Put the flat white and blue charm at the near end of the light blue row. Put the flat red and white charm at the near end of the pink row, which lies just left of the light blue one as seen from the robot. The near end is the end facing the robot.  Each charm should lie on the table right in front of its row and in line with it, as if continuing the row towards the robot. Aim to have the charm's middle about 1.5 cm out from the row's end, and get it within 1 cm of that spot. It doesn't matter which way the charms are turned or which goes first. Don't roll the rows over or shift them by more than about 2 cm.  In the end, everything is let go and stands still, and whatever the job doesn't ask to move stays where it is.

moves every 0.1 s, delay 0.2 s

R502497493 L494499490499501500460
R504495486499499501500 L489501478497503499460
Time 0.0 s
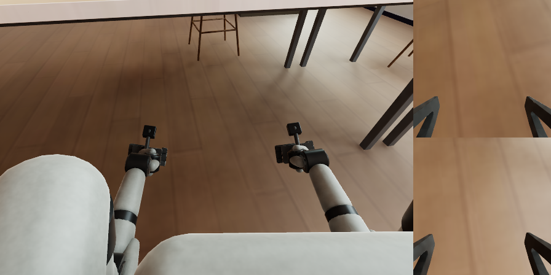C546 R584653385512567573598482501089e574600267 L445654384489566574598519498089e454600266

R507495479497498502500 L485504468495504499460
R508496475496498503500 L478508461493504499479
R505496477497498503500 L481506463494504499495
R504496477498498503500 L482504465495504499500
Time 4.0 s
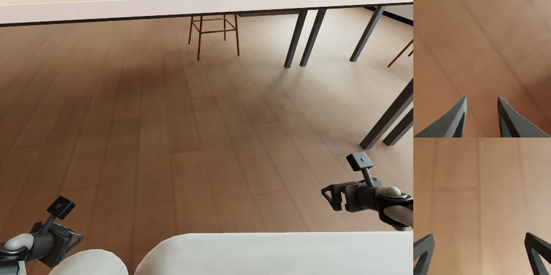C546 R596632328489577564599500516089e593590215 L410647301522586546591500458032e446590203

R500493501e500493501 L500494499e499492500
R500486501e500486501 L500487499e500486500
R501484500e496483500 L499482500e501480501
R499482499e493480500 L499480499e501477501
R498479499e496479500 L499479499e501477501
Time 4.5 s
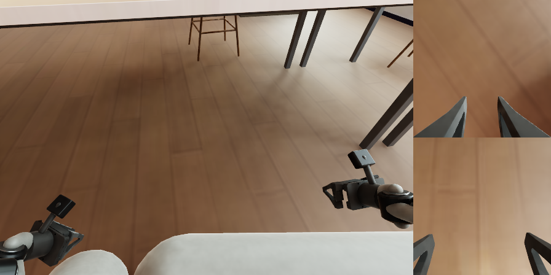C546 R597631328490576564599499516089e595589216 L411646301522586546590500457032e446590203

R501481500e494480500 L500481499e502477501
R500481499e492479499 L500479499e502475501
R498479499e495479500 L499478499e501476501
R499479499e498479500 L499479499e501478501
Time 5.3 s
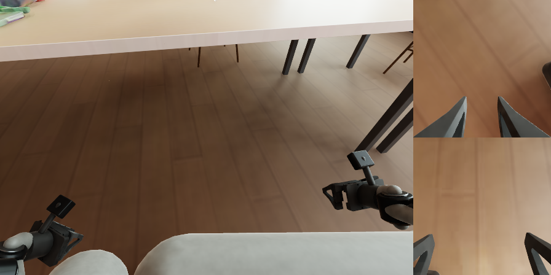C546 R597631328491577564599498516089e595589216 L411646301522586546590500457032e446590203

R499480500e499480501 L500481500e500479501
R502481499e496480500 L500482499e501478501
R500480499e494479500 L499479499e502476501
R498480499e496479500 L498478499e501477501
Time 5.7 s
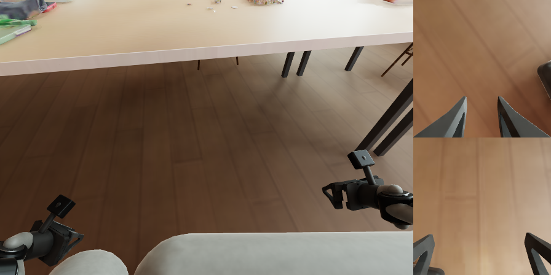C546 R597631328490576564599499516089e595589216 L411646301522586546590500457032e446590203

R499479500e498479501 L500480499e501478500
R501482499e495480500 L500482499e501478501
R499481499e493479500 L499479499e501476501
R498479499e496479500 L499478499e501476501
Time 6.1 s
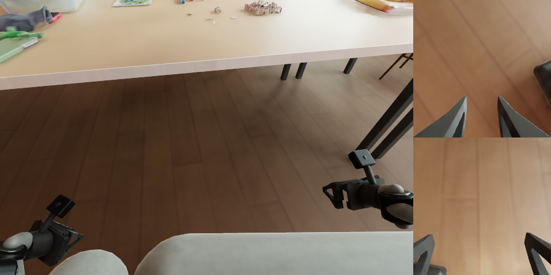C546 R597631328490576564599499516089e595589216 L411646301522586546590500457032e446590203

R499479500e498479501 L500480499e501478500
R502482500e495481500 L500482500e502478501
R499481499e493480500 L499480499e502476501
R499478499e496478500 L499479499e501476501
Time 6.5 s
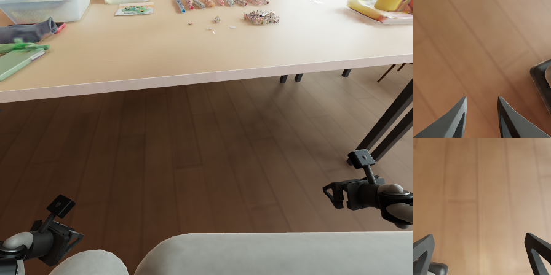C546 R597631328490576564599499517089e595589216 L411646301522586546590500457032e446590203

R499479500e499479501 L499479499e501478500
R499480500e499480501 L499480500e500479500
R501481500e496481501 L500481499e501478501
R500481499e494479500 L499479499e501476501
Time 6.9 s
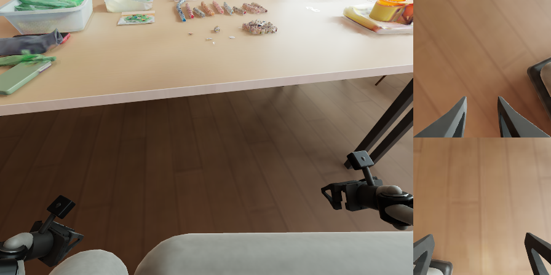C546 R596631328490576564599500516089e595589216 L411646301522586546590500457032e446590203

R499479499e496479500 L498479499e501477501
R501481499e494480500 L499481499e502477501
R499481499e492479500 L500479499e502475501
R498483499e494483500 L499483499e501480501
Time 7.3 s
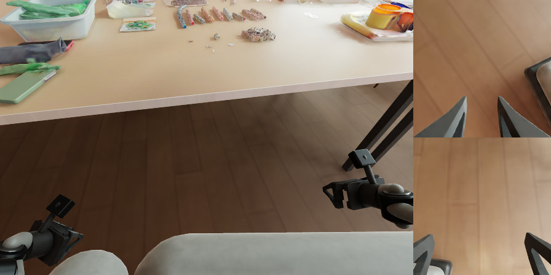C546 R597630328490576564599499516089e595589216 L411645301522586546590500457032e446590203

R499490500e497490500 L499491500e501489501
R501497500e497497500 L499497500e501495501
Re496499500 Le501497501
Re497499500 Le501497501
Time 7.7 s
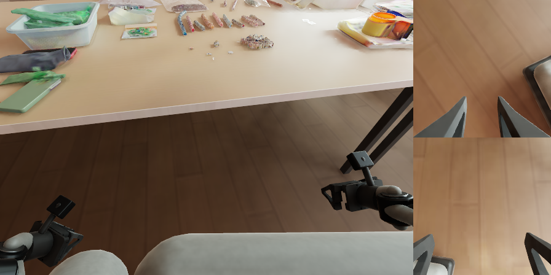C546 R596631328489576564599500516089e594590215 L411646301522586546590500457032e446590203

Re497499500 Le501497501
hold
hold
hold
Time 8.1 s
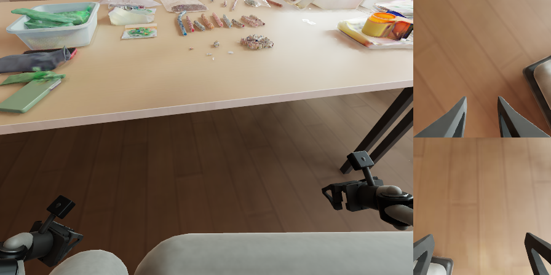C546 R597631328490576564599499516089e594590215 L411646301522586546590500457032e446590203

hold
hold
R499493500e500493500 L499492499e500492500
R499486499e500486500 L500485499e500485500
R503482500e496482500 L499481500e501479501
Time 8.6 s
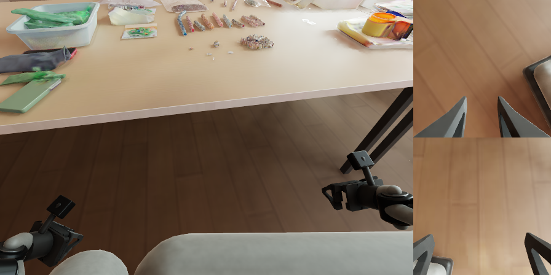C546 R596631328489576564599500517089e594589216 L411646301522586546590499457032e446589203

R502479500e493480500 L501479500e501476501
R498478499e496479500 L500478500e501476501
R500477500e499478500 L501479500e501478500
R502480500e495481500 L501481500e502478501
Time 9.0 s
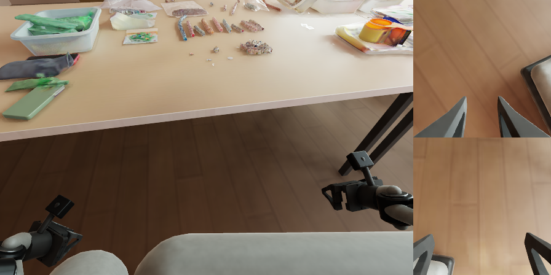C546 R596631328489576564599500517089e595589216 L411645301522586546590499457032e446590203

R499480499e493480500 L500478500e501476501
R499478500e496479500 L500478500e501477500
R502480500e493481500 L501480500e502477501
R500480499e492480499 L500478500e502476501
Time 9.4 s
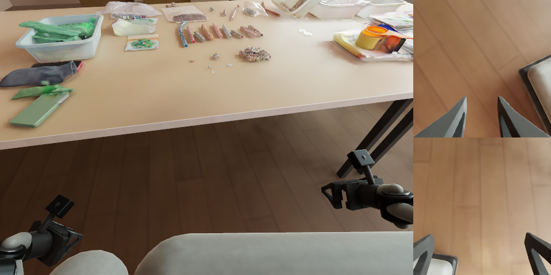C546 R596630328489576564599500517089e596588216 L411645301522586546590499457032e446589203

R500478500e494479499 L500478500e501476501
R499477501e497479500 L501479500e501478500
R502480500e496480500 L501481500e502478501
R501479499e493479499 L500478500e502476501
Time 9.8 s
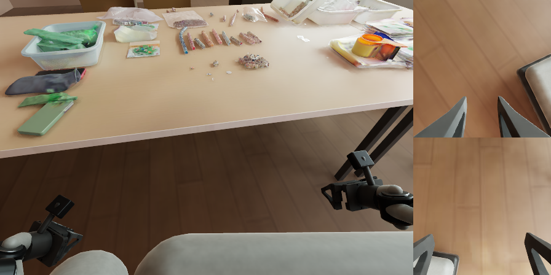C546 R596630328488576563599501517089e595589216 L411645301522586546590499457032e446589203

R499477500e496479500 L500477500e501476501
R500477501e499479501 L501478501e500478500
R502480500e497481500 L501480501e501479501
R500480500e495479500 L500479500e501477501
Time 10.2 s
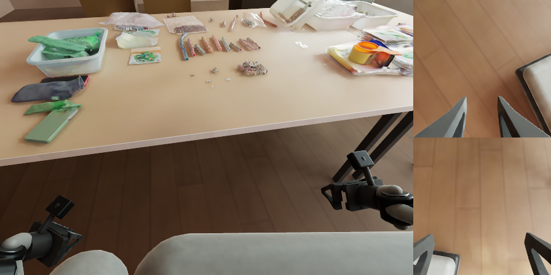C546 R596631328489576564599500517089e595589216 L411646301522586546590499457032e446590203

R499477500e498479500 L500478500e501477500
R501480500e496480500 L501480500e501478501
R502479500e493480500 L500478500e502476501
R499478500e496479500 L499478500e501476501
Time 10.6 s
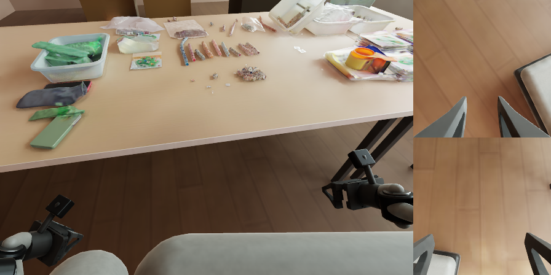C546 R596630328489576564599500517089e596589216 L411645301522586546590499457032e446590203

R500477501e499479501 L501479500e501478500
R499478500e500479500 L501479500e501479500
R502480500e496480500 L501480500e501478501
R501480499e493480500 L500479500e501476501
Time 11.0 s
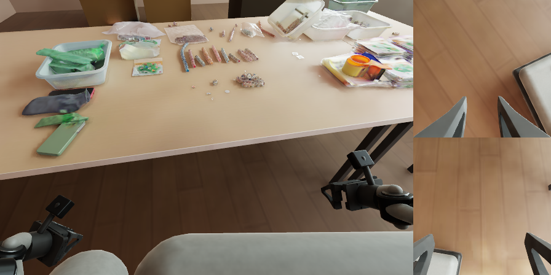C546 R596630328488576564599501517089e595589216 L411645301522586546590499457032e446590203

R499478500e496479500 L500477500e501477501
R502480500e494480500 L501480500e502477501
R499480499e492479499 L500478500e502475501
R499477500e495478499 L500478500e501476501
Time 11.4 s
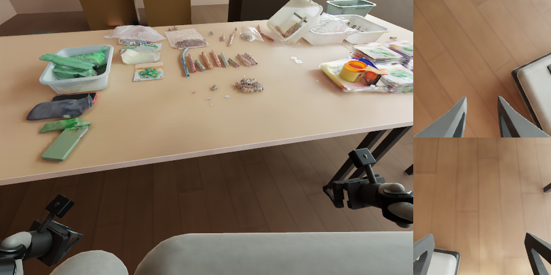C546 R597630328490576564599499517089e596588216 L411645301522586546590499457032e446590203

R499477501e498479500 L501479500e501478500
R502480500e496480500 L501480500e501478501
R500480499e494479499 L500478500e501476501
R500477500e497479500 L500478500e501477500
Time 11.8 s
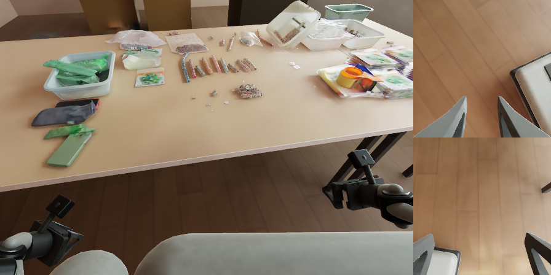C546 R596631328490577563599499517089e596589216 L411645301522586546590499457032e446590203

R502479500e495480500 L500480500e502478501
R500479500e494479500 L500478500e502476501
R499478500e495479500 L500478500e501476500
R500478500e498479500 L501479501e501478500
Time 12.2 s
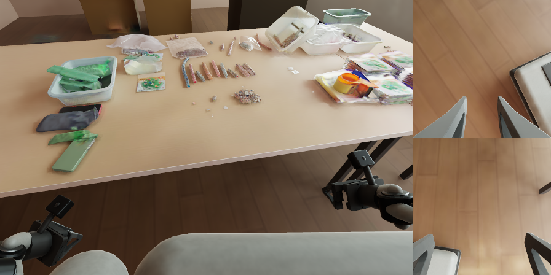C546 R597631328490577563599499517089e595589216 L410645301522586546590500457032e446590203

R502480500e496480500 L501481500e502478501
R500479500e494479500 L500478500e502476501
R499478500e496479500 L500478500e501477500
R500477501e499479500 L501479501e500478500
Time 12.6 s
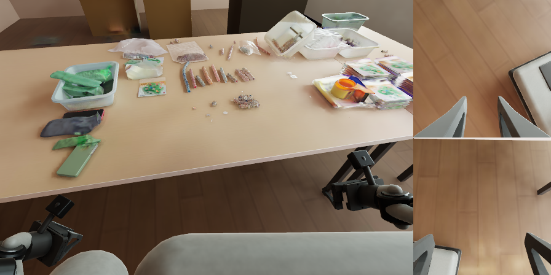C546 R597631328490577563599499517089e595589216 L410645301522586546590499457032e446590203

R502480500e496480500 L502481500e501478501
R500480499e495479499 L500478500e502476501
R499478500e497478500 L500477500e501477500
R500477500e499479500 L501479500e501478500
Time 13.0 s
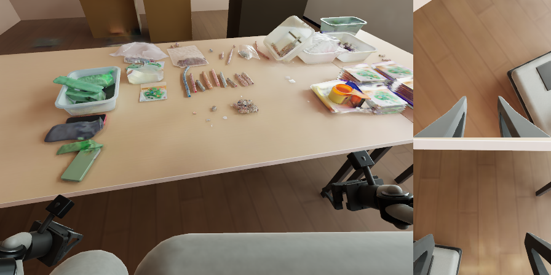C546 R597631328490577563599499517089e595589216 L411645301522586546590499457032e446590203

R502480500e496480500 L501480500e502478501
R501480500e494479500 L500479500e502476501
R498478500e496479500 L499478500e501477501
R500477501e499479500 L501479500e500478500
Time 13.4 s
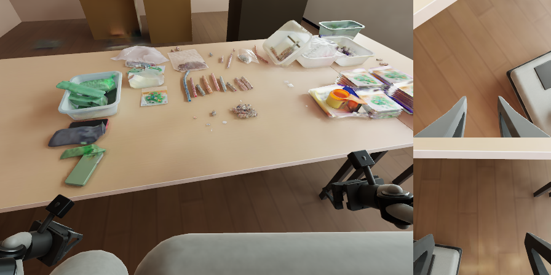C546 R597631328490577563599499517089e595589216 L411645301522586546590499457032e446590203

R502480500e495480500 L501481500e501478501
R499480499e493479499 L501478500e501476501
R500477500e496478500 L500477500e501476501
R502479500e494480500 L501480500e502477501
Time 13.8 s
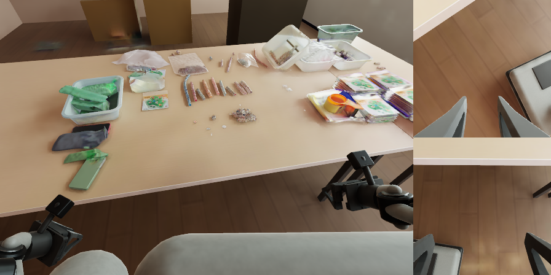C546 R596631328490577563599499517089e595589216 L411645301522586546590499457032e446590203

R499480499e492479499 L500479500e502475501
R499478500e494479499 L500478500e501476501
R500483500e497485500 L500484500e501484501
R502493500e496493500 L500493500e502491501
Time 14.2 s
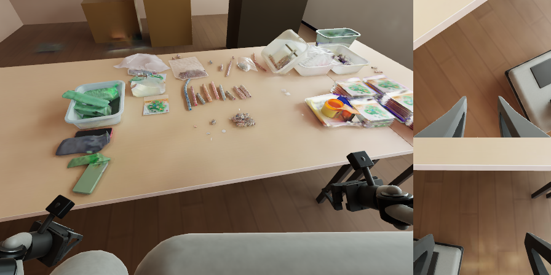C546 R596631328489577563599500517089e595590216 L411646301522586545590499457032e446590203

Re491498499 L500498500e502494501
R498497500e495498499 L500498500e501496501
R500496501e499499500 L501498501e500499500
R500498500e499500500 Le500500500
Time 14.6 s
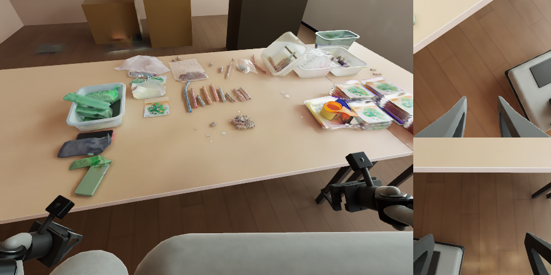C546 R596632328489577563599499517089e594590216 L410646301522586545590499457032e446590203

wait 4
B505498500
B509495500
B513493500
B516491500
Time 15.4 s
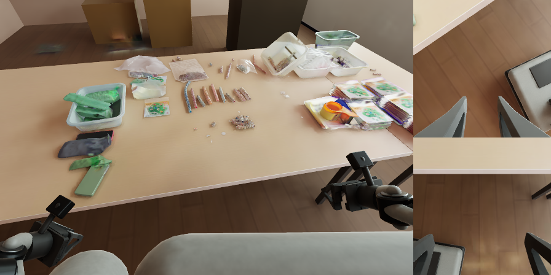C546 R596631328489577563599500517089e595589216 L411646301522586546590499457032e446590203

B517491500
B517491500
B517491500
B516490500
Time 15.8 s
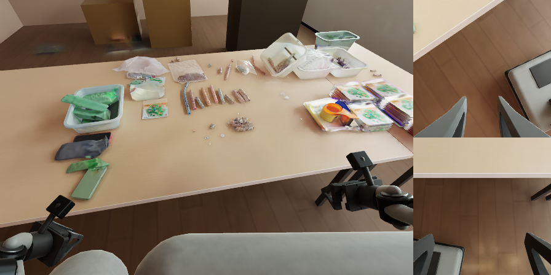C546 R596631328489577563599500517089e594589216 L411646301522586546590499457032e446590203

B516490500
B516490500
B517490500
B517491500
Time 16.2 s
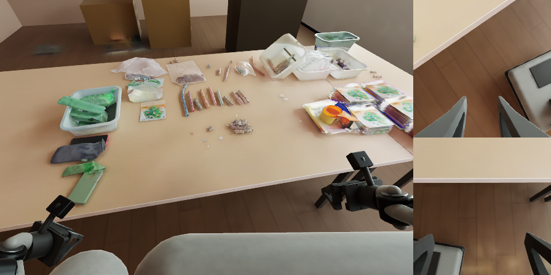C546 R596631328489577563599500517089e594589216 L411646301522586546590499457032e446590203

B517491500
B517491500
B517490500
B517490500
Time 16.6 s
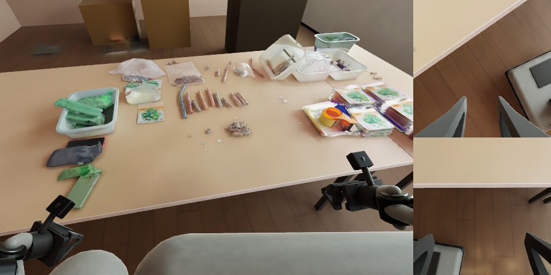C546 R596631328489577563599500517089e594589216 L411646301522586546590499457032e446590203

B517490500
B517490500
B517491500
B516491500
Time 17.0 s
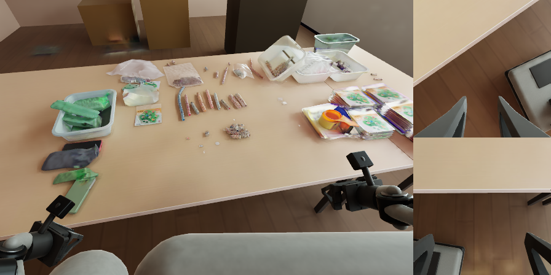C546 R596631328489577563599500517089e594589216 L411646301522586546590499457032e446590203

B516491500
B516490500
B517490500
B517490500
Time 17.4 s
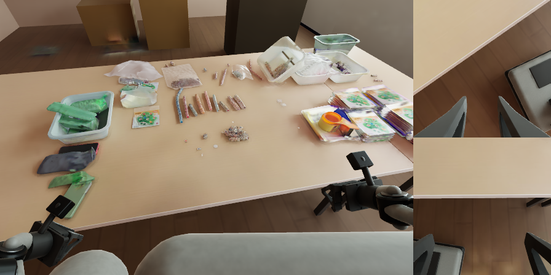C546 R596631328489577564599500517089e594589216 L411646301522586546590499457032e446590203

B517490500
B517490500
B517491500
B517491500
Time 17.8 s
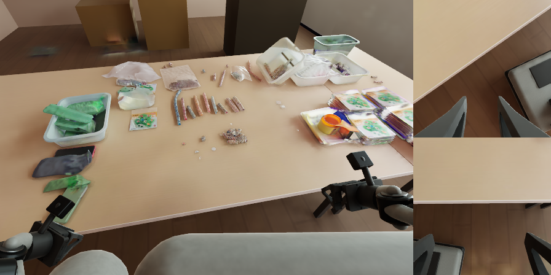C546 R596631328489577564599500517089e594589216 L411646301522586546590499457032e446590203

B517491500
B516490500
B516490500
B516490500
